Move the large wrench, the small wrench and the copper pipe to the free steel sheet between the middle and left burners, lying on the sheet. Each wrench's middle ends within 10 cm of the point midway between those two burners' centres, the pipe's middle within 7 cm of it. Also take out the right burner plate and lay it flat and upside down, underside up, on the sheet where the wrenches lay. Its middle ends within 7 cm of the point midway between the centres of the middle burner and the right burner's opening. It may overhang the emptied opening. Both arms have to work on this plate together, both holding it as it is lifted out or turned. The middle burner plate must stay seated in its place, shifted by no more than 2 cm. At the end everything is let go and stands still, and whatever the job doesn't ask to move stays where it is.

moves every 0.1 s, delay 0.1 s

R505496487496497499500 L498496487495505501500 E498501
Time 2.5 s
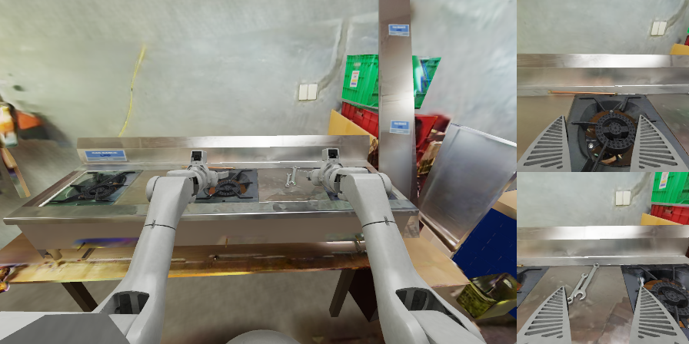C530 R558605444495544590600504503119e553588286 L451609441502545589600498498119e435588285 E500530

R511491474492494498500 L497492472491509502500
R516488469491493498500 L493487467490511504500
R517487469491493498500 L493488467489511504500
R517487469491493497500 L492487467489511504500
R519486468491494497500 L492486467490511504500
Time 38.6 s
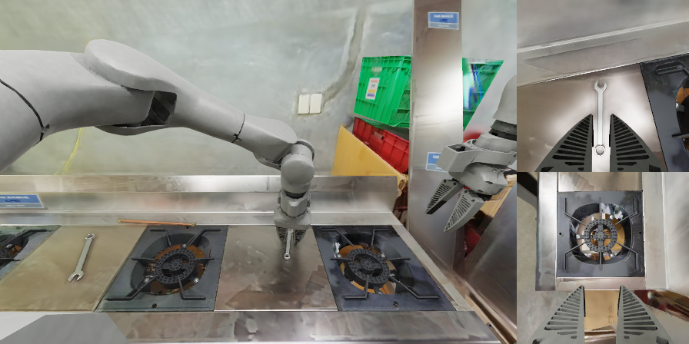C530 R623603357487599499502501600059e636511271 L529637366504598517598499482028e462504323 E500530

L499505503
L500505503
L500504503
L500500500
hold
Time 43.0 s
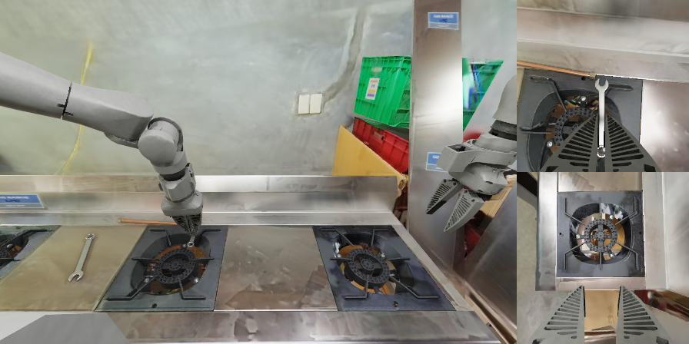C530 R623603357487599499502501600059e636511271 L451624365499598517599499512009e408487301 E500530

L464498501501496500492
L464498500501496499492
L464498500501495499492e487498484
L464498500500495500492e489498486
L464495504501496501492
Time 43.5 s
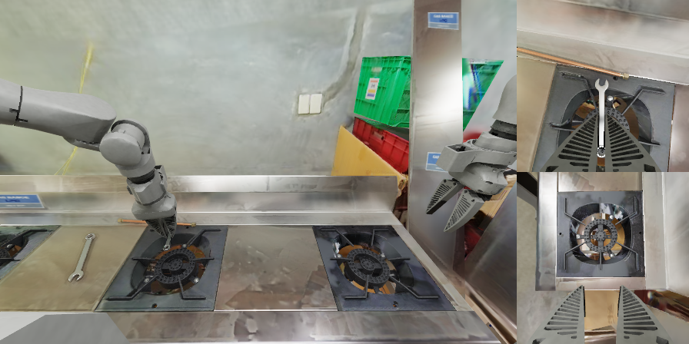C530 R623603357487599499502501600059e636511271 L431624363498598517598499520009e399489291 E500530

L463498500501496500492
L464499498501496500492
L464498499501496500492
L464499498500495500492
L464499498500495500492
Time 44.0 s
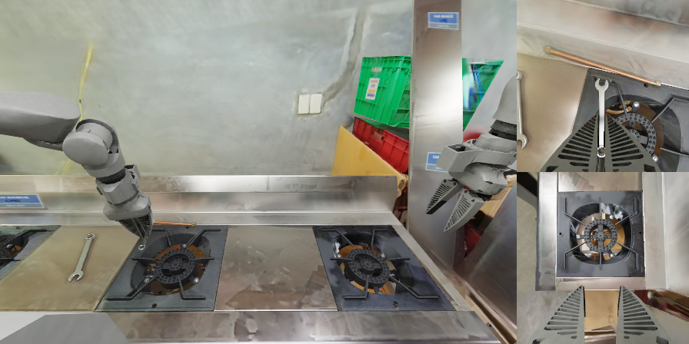C530 R623603357487599499502501600059e636511271 L413624361496598517596499527009e393491284 E500530

L463499498501496500492
L463500498501496500492
L464500498500496499492
L463500497500496500492
L463500496500495500492e491513487
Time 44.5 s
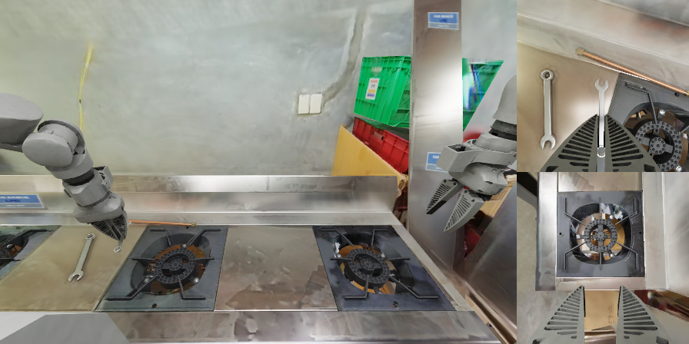C530 R623603357487599499502501600059e636511271 L395624359495598517594499533009e389495277 E500530

L466501497501495500492e492513489
L465507494500496500492
L472510497500497500492
L477513498
L486511497
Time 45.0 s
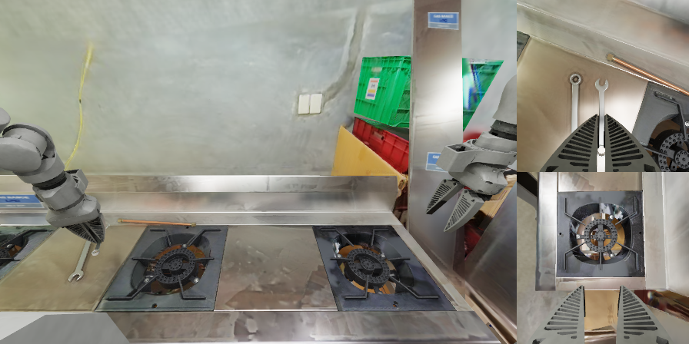C530 R623603357487599499502501600059e636511271 L381627358494598518592498538009e387499274 E500530

L494512498
L498514499e499508503
L497514499e499508504
L497515497
L498511499
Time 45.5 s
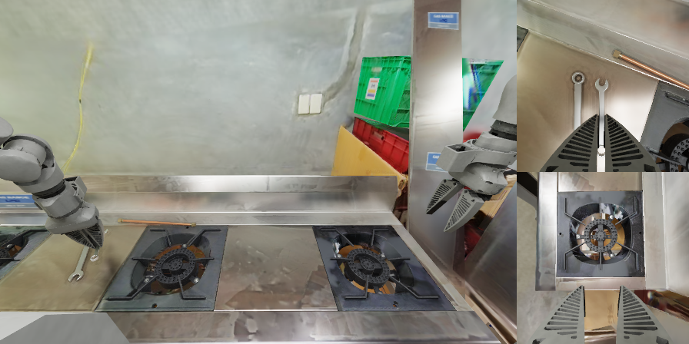C530 R623603357487599499502501600059e636511271 L380633358495598517592498538009e387501276 E500530

L497506500
L497505501
L497507501
L497508501
L497507501
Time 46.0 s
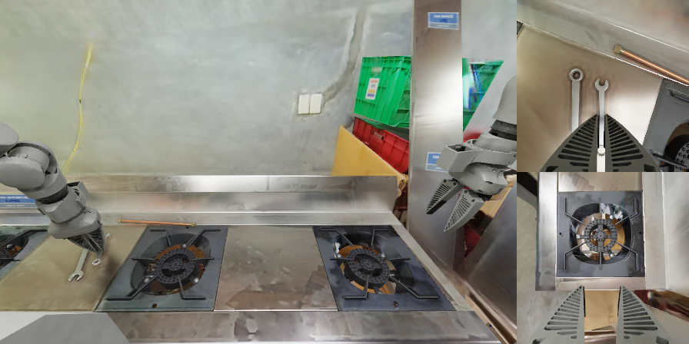C530 R623603357487599499502501600059e636511271 L380636357495598517592498538009e387502277 E500530

L497504501500499501515
L497502501500499501515
L498501501500499500512
hold
hold
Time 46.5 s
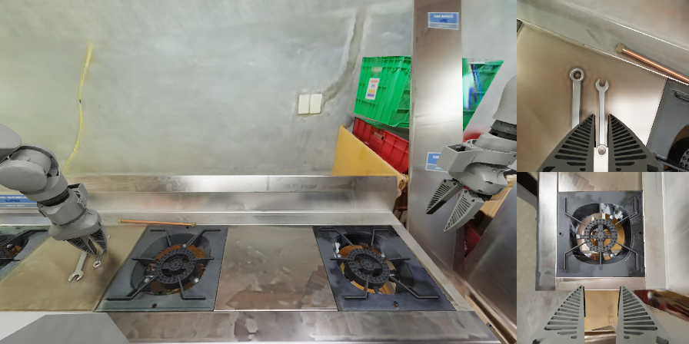C530 R623603357487599499502501600059e636511271 L379637358494598517592499539021e387501278 E500530

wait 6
L500486500498500500506
L500472500496500499506
L502472505496505499507
L503479507496510500500
L505489505495514502500
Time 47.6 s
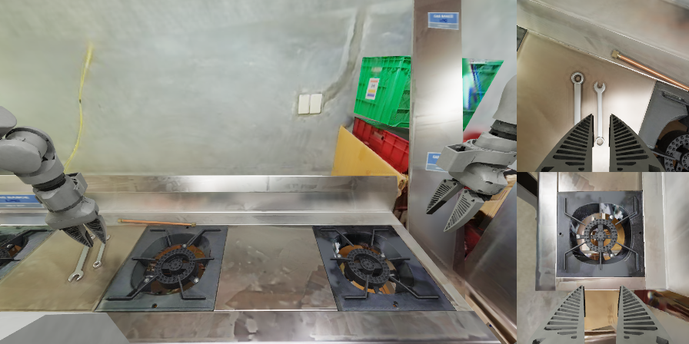C530 R623603357487599499502501600059e636511271 L381627359497599513594498534028e390497282 E500530

L505494505496516503500
L506498506496517503500
L507499506496517502500
L508500506496518502500
L508501506496519503500
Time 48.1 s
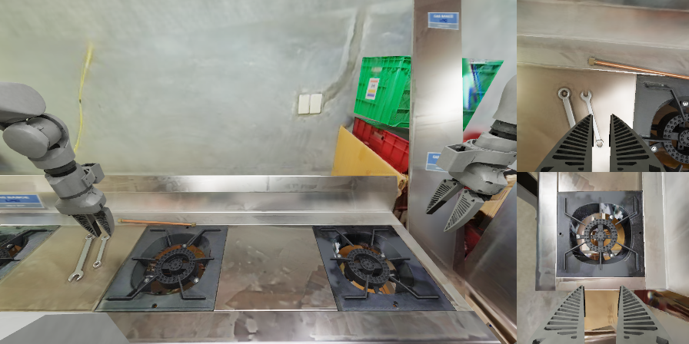C530 R623603357487599499502501600059e636511271 L385624364497600509600503505028e397493292 E500530

L509502507496519503500
L510502508496519502500
L509502508496519502500
L509502511497519503500
L509502511497519503500
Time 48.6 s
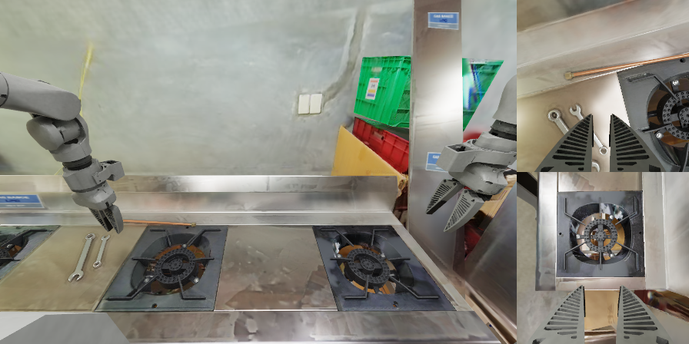C530 R623603357487599499502501600059e636511271 L389625369496600504596506471028e405491300 E500530

L510502510497520503500
L510502510497520502500
L511502510497520502500
L510502511498520502500
L509501512498520503500
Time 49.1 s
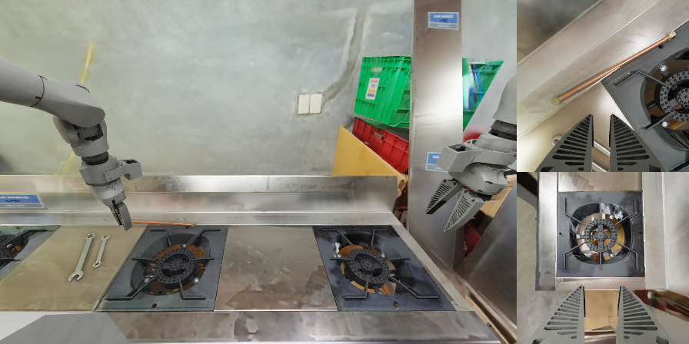C530 R623603357487599499502501600059e636511271 L394625374493600502580507440028e412490306 E500530

L510502510497520503500
L511502510497520502500e508505509
L509501511497519502500e506506507
L509503510497519502500
L509503510497519502500
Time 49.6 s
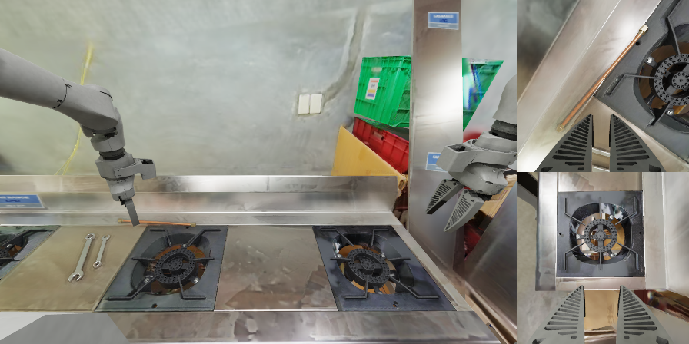C530 R623603357487599499502501600059e636511271 L399626380490600500554506416028e418492310 E500530

L509502511497520502500
L508502511497520503500
L508502510498519503500
L508503510498519502500e505507506
L508503510497519502500e505509507
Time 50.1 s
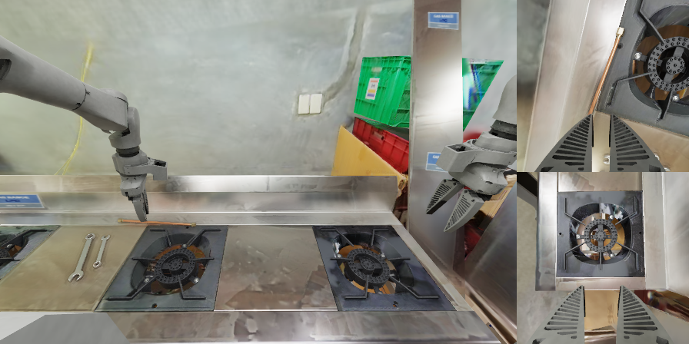C530 R623603357487599499502501600059e636511271 L404626386487599500522503402028e423494314 E500530

L508505509497518502500
L507506508497516502500
L505504506498511502500
L502505503499506501500
L500506502500504501500
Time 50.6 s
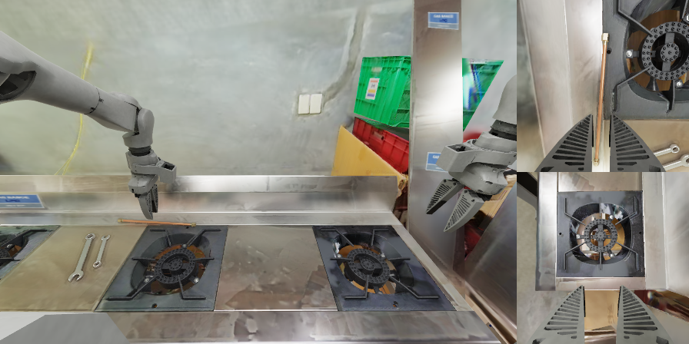C530 R623603357487599499502501600059e636511271 L408628389485599500500500400028e426497317 E500530

L499507502500503501500
L499508502499503501500
L499508502499503501500
L499507501499503501500
L499504501
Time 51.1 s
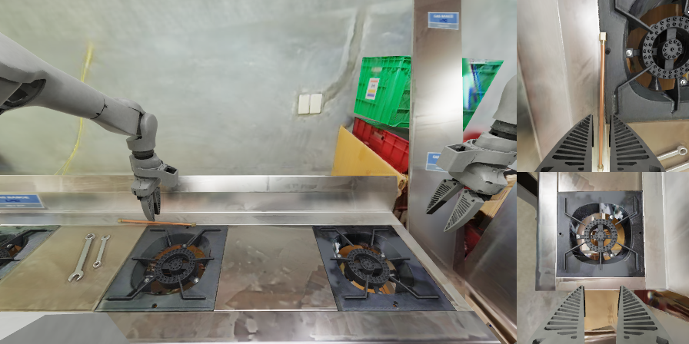C530 R623603357487599499502501600059e636511271 L409631390484599500495499400028e427500318 E500530

L498501501
L498500500
hold
L498500501
L498500501
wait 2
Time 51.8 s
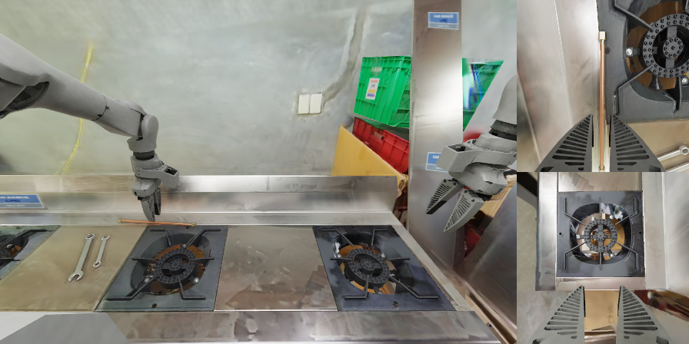C530 R623603357487599499502501600059e636511271 L408631390484599500494499400029e427501318 E500530

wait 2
L499503500
L499506501
L499506501
L500507502
L500507502
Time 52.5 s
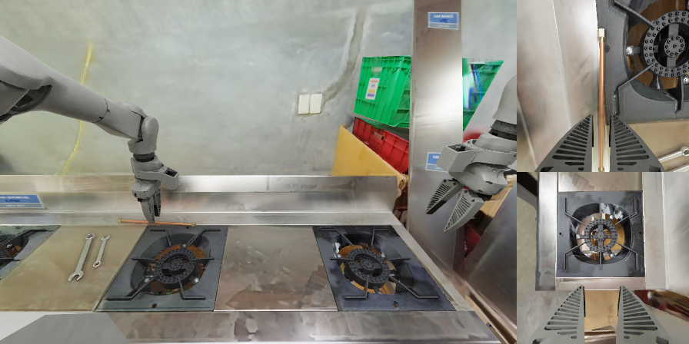C530 R623603357487599499502501600059e636511271 L408633390484599499494498400029e428502319 E500530

L500507501
L500507501
L501507501
L501506501
L500505501
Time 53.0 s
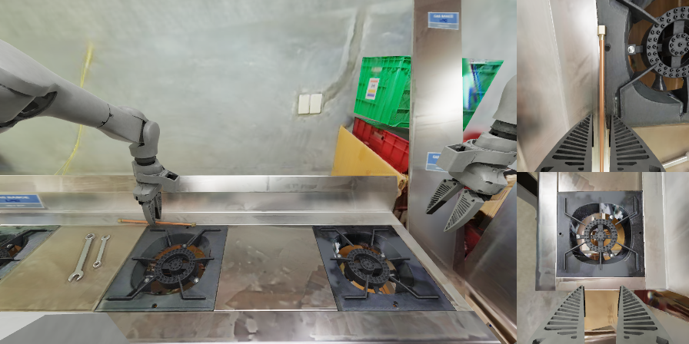C530 R623603357487599499502501600059e636511271 L408636390483599499494498400029e428504320 E500530

L500505501
L500505501
L501505501
L501505502
L500500500
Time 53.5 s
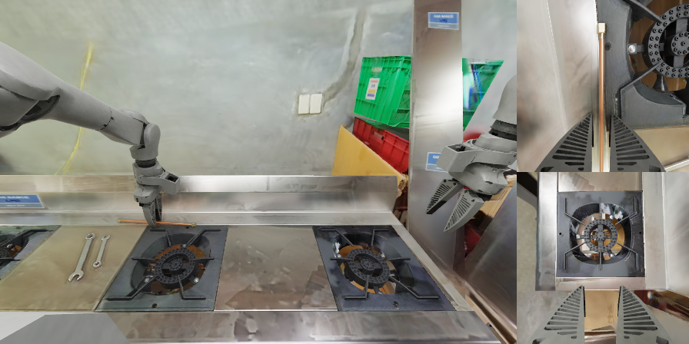C530 R623603357487599499502501600059e636511271 L408638390483599499494498400028e428505320 E500530

L500500500
L500499500
hold
L499500500500500500471
L499500500500500500471
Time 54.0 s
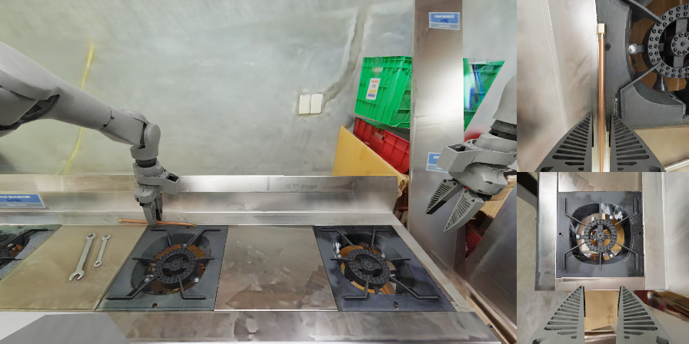C530 R623603357487599499502501600059e636511271 L408638390484599500494499400011e428505320 E500530

L499500500500500500489
L499500500500500500490
L499501500500500500490
L500501501500500500490
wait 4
L500486501
L500471501
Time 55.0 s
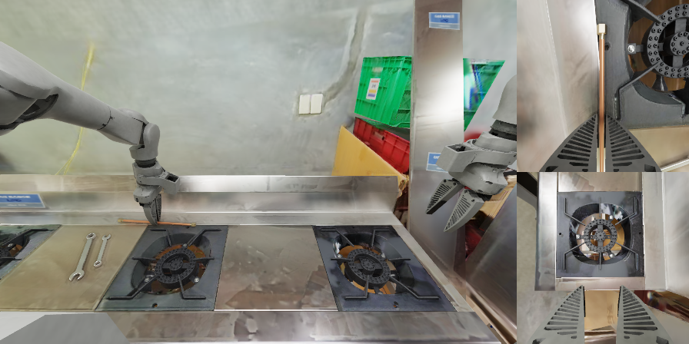C530 R623603357487599499502501600059e636511271 L408636390484599499494498400010e427503319 E500530

L494469497500503500490
L488474494500506500490
L482483488500510500490
L479489485500514499490
L477494482500516499490
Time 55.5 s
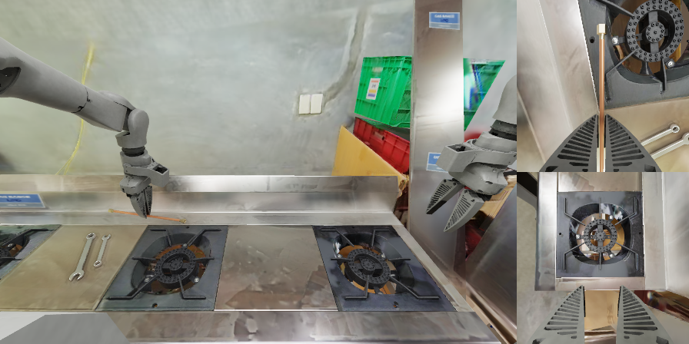C530 R623603357487599499502501600059e636511271 L400626385482598501480498402010e420495313 E500530

L475496481501516499490e464494476
L475497480501516498490e462498473
L474500477500516497490
L474499478500517498490
L475498480500517498490
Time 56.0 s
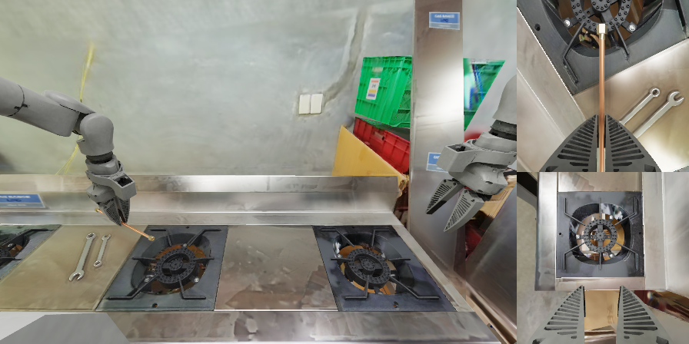C530 R623603357487599499502501600059e636511271 L385625375484598507451498413010e406493301 E500530

L475497481500517498490e470509473
L473497481500516499490e470513472
L471504473499515498490
L473502475500516498490
L473499479500516499490
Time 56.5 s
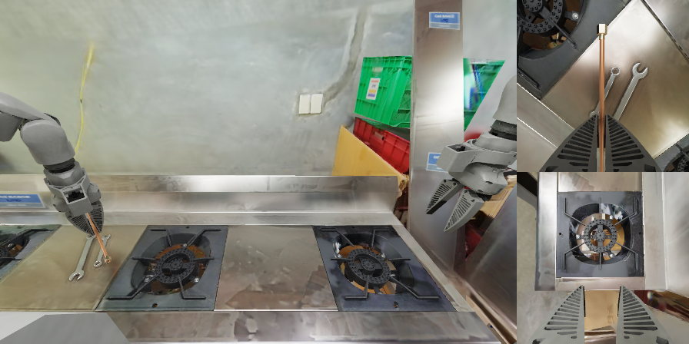C530 R623603357487599499502501600059e636511271 L371625364487599511426498433010e395496290 E500530

L473498480500516499490
L474500479500515499490e489507486
L475501480500515498490e490507487
L480509482500512498490
L485514483499509499490
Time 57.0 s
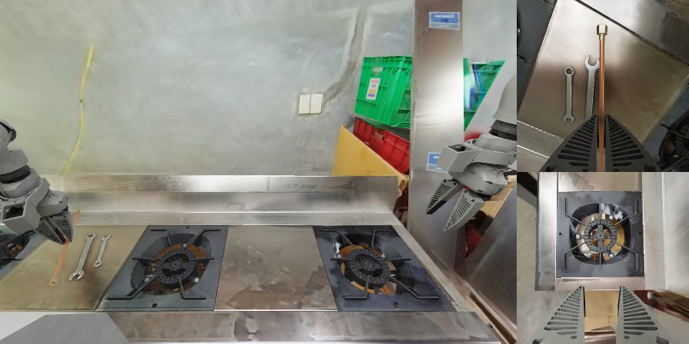C530 R623603357487599499502501600059e636511271 L357625355491599515410499456010e391498285 E500530

L493510491499505499490
L499511497
L499514499
L499514500
L499511501
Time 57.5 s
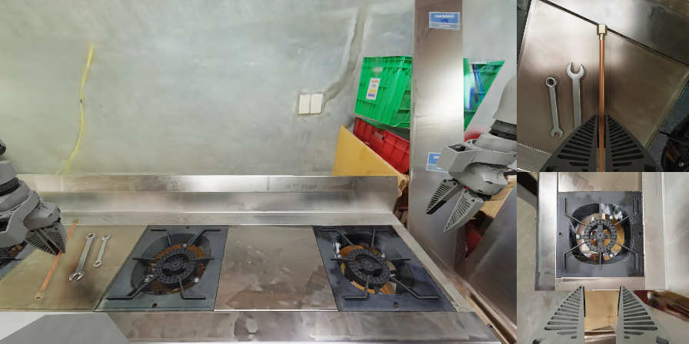C530 R623603357487599499502501600059e636511271 L355631352493599514408499460010e390501285 E500530

L500509501
L500505501
L500505501
L501507502
L500508502
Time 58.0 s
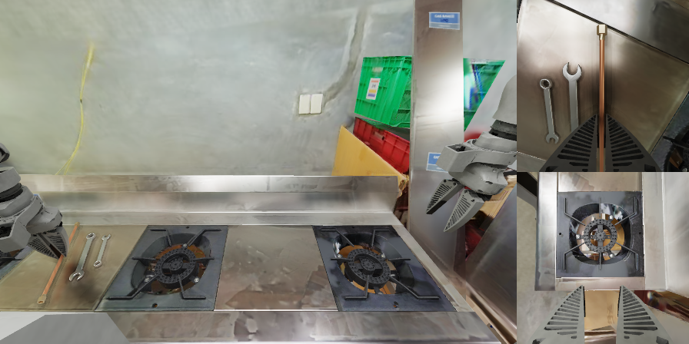C530 R623603357487599499502501600059e636511271 L355635352493599514408499460010e391502286 E500530

L500507502
L500504501
L500501502501500500514
L501500502501500500513
L501500502500500500511
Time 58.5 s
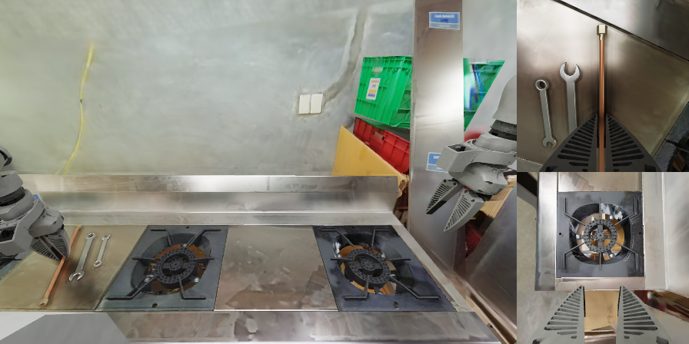C530 R623603357487599499502501600059e636511271 L355636352493599515408499460020e391503287 E500530

hold
hold
hold
hold
hold
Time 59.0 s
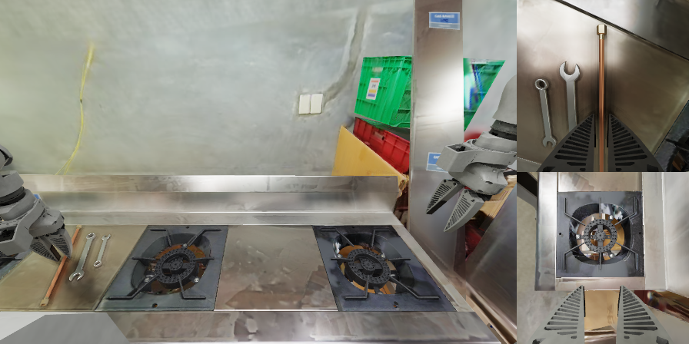C530 R623603357487599499502501600059e636511271 L355636353492599514408499460021e391503286 E500530

hold
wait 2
L500486500
L500471500
L507469502500499500500
L514476503500498499500
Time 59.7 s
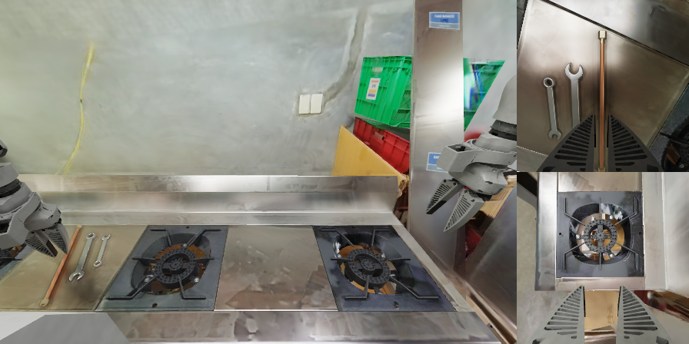C530 R623603357487599499502501600059e636511271 L356628352492599514409499459021e390500285 E500530

L524485504499496498500
L528490504498495499500
L531495504498495499500
L533497506499494499500
L534498506498494499500
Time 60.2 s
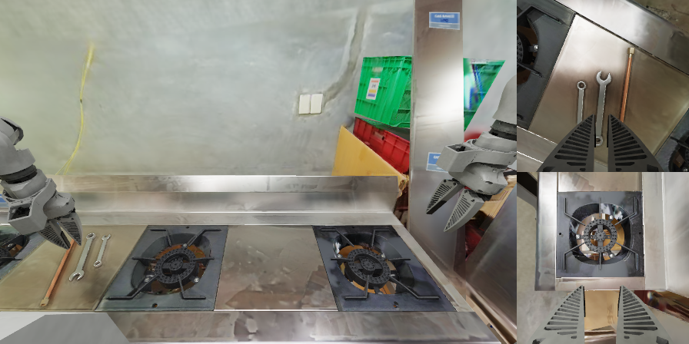C530 R623603357487599499502501600059e636511271 L371624354495599510413501450021e390497283 E500530

L535498506498494499500
L534499505498494499500
L534499505498494499500
L535499505498494499500
L535499505498494499500
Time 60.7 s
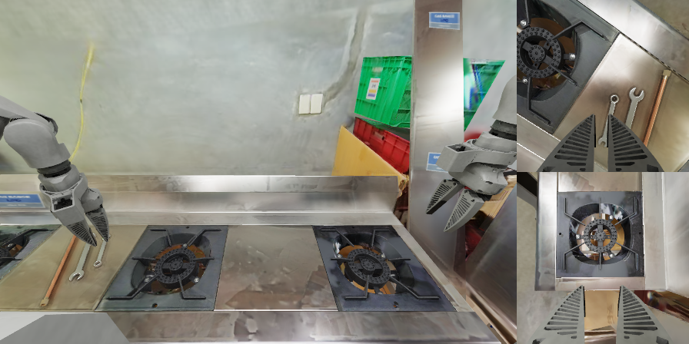C530 R623603357487599499502501600059e636511271 L387623356497600507419502441021e392495284 E500530

L534500504498494499500
L534500504498494499500e503500507
L536500504498494498500e504500508
L536503501497493498500
L535501502497494499500
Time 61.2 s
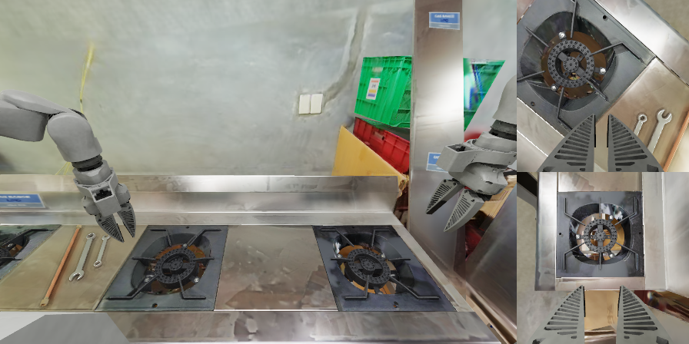C530 R623603357487599499502501600059e636511271 L408622359501600503428503431021e395493288 E500530

L535501503497494499500
L534501502497494499500
L534501502497494499500
L535501502497494499500
L535502501497494499500
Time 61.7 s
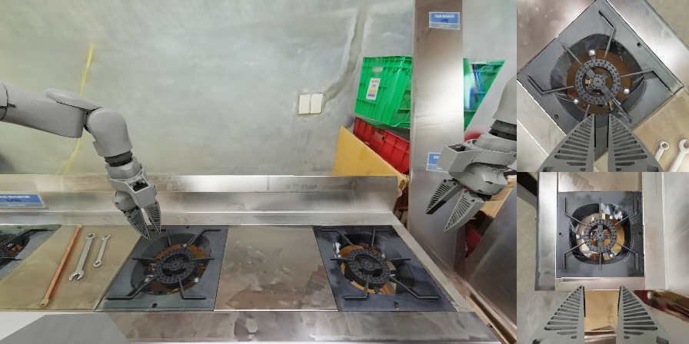C530 R623603357487599499502501600059e636511271 L426622361505600500437503423021e400491295 E500530

L535503500497494499500
L534502500498495498500
L534502500498495498500
L535502501497494498500e517496515
L536503501497495498500e518497515
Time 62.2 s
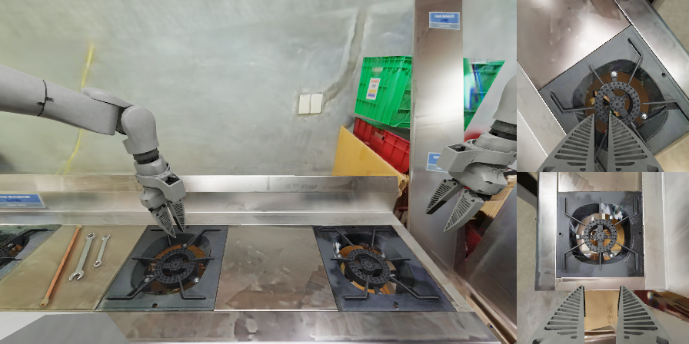C530 R623603357487599499502501600059e636511271 L445622362510599496446502416021e407490301 E500530

L535502502498495498500
L534503500498495497500
L535503499498495497500
L535503498497495497500
L535504498497495497500
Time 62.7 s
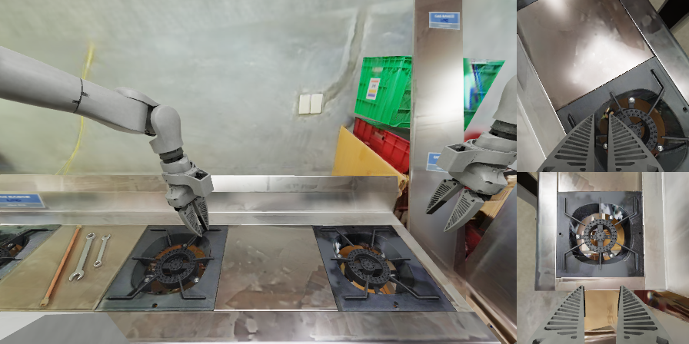C530 R623603357487599499502501600059e636511271 L463621363516598494454502411021e414489307 E500530

L534504499498495497500
L534504499498495497500
L534504498498496497500
L534504497498496497500
L534504498497496496500
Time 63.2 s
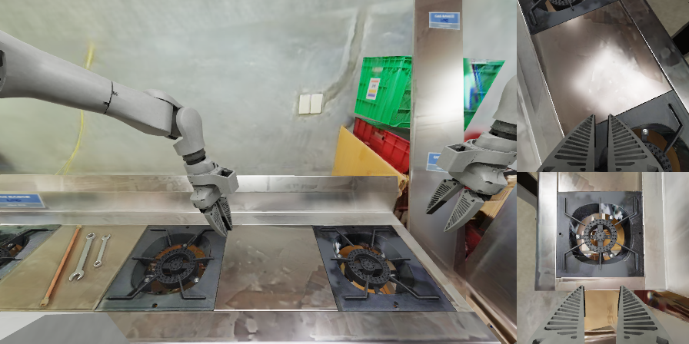C530 R623603357487599499502501600059e636511271 L482622363524597493462503407021e420491311 E500530

L535504497497496496500e507512510
L534505498498495496500e505513509
L533507495498495496500
L534507494498496496500
L535505494498497496500
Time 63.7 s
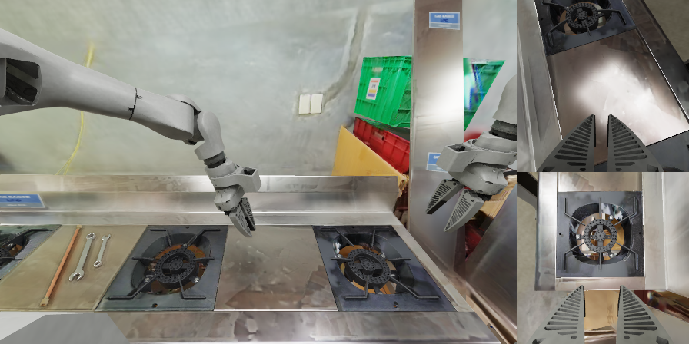C530 R623603357487599499502501600059e636511271 L501623363533594493470503405021e424496315 E500530

L534505495497497495500
L534505496498496495500
L534506496498496495500
L535506494498497495500
L535506495498497495500e506518508
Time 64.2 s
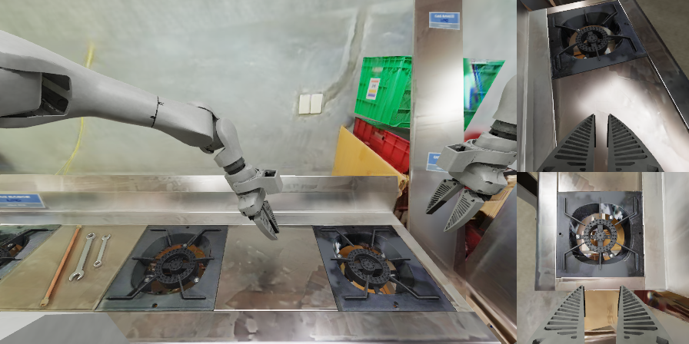C530 R623603357487599499502501600059e636511271 L519624361543590492477503403021e429500319 E500530

L535506495498496495500e505519507
L532509494498496495500
L533507493498497495500
L535506494498497495500
L535506495498496495500
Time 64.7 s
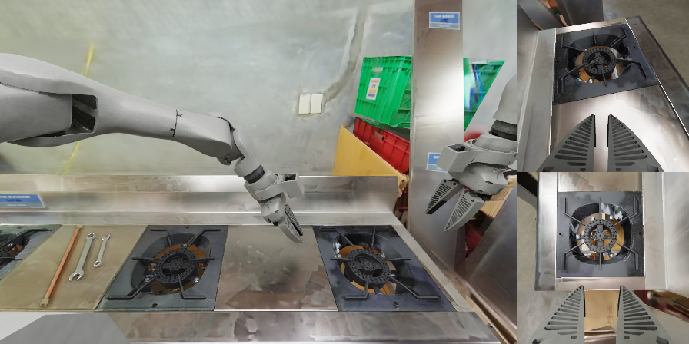C530 R623603357487599499502501600059e636511271 L538625359552585494483503401021e433508322 E500530

L535506495498496495500
L535506494498497495500
L535506494498497494500e510523505
L536505494498497494500e509524505
L533509494498497495500
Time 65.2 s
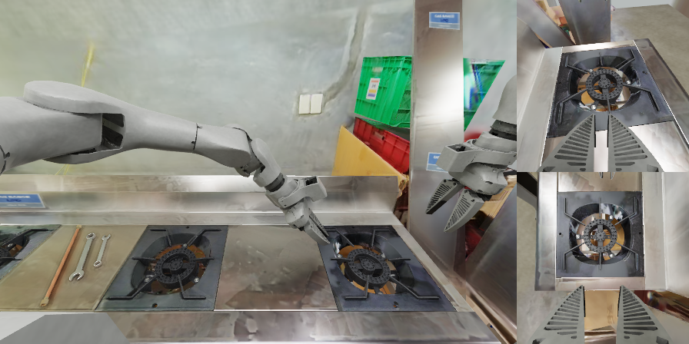C530 R623603357487599499502501600059e636511271 L557625358562578495490502400021e439516324 E500530

L534508494498497495500
L537506493498497495500
L538505493498497494500
L538504493498497494500
L537505494498497494500
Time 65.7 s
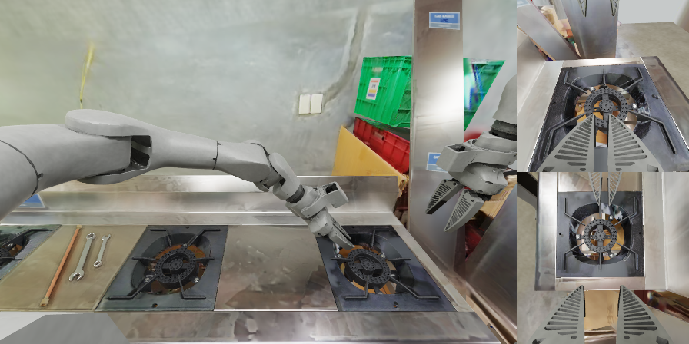C530 R623603357487599499502501600059e636511271 L574628356569572498497500400021e447526326 E500530

L537506494499497495500e517525499
L536507494499497495500e519525498
L531514493499498497500
L527512496
L523508497
